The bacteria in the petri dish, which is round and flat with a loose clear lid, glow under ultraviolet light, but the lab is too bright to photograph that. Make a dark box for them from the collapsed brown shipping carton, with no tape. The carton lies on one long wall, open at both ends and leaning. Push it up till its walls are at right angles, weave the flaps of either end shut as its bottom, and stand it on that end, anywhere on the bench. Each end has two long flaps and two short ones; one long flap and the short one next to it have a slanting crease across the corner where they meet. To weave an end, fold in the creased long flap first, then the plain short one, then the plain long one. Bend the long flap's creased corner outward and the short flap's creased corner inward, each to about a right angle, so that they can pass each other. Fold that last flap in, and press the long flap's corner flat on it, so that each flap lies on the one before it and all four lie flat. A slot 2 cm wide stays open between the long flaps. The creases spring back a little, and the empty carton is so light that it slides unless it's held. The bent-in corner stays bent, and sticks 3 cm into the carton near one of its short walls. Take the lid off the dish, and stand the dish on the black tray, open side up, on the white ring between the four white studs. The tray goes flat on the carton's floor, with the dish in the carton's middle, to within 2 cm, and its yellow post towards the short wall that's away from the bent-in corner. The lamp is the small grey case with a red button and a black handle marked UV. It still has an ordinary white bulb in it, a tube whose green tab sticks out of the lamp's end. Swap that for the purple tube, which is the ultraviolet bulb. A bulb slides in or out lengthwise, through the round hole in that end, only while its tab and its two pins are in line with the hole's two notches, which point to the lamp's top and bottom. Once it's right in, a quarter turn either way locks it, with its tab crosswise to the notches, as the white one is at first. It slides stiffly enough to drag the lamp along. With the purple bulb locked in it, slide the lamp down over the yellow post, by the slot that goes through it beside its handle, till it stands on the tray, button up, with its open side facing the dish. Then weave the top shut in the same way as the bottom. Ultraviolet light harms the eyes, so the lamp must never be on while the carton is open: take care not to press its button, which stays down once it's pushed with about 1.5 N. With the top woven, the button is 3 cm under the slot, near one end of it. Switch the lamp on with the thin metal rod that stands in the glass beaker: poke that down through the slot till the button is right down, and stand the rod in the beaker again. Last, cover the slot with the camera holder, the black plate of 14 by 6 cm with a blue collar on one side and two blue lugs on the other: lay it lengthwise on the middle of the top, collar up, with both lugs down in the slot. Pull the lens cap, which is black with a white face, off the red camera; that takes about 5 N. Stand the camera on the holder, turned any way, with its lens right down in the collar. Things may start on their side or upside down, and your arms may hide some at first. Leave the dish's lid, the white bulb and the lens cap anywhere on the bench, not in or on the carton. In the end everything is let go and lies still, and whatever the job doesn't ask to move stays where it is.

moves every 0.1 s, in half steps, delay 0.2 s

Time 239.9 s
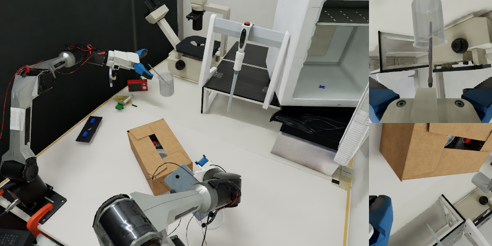C544 R513676389488569571436440548000 L465661511589541521481490598005

L483390487
L491424490
L496458494
L502484467491498507496
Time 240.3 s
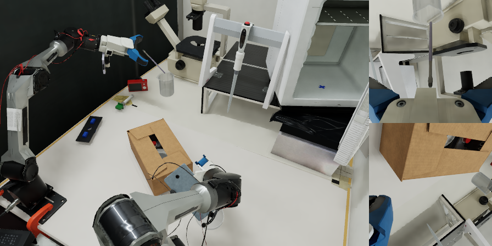C544 R513676389488569571436440548000 L462644510589540521481490598005

L507492438482496514496
L512492425478494517496
L517486417480494518496
L517490412480494518496
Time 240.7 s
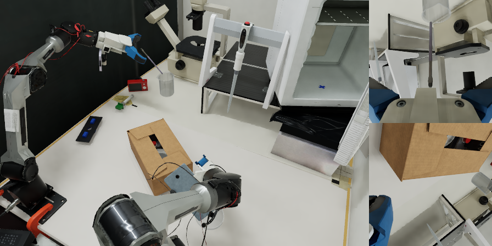C544 R513676389488569571436440548000 L461642504587546519481495598005

L515492411479492520496
L510494440484494513496
L509494439487492512496
L508496430488492515496
